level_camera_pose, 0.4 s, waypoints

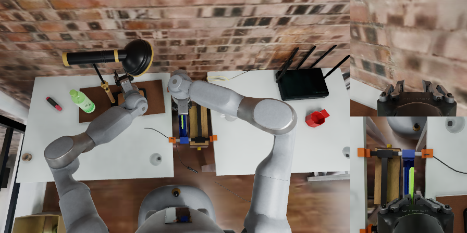R 34 1022 355, 3 100 -1, -100 3 -4, 7. L -296 1005 591, -41 38 83, 90 -1 45, 41. Camera 1148, 0 95 31, 100 0 0
R509756339503600499400503496007 L426751398459538583590499545041

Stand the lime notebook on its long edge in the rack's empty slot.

R509783339503600500400503496000 L426751398459538583590499544042
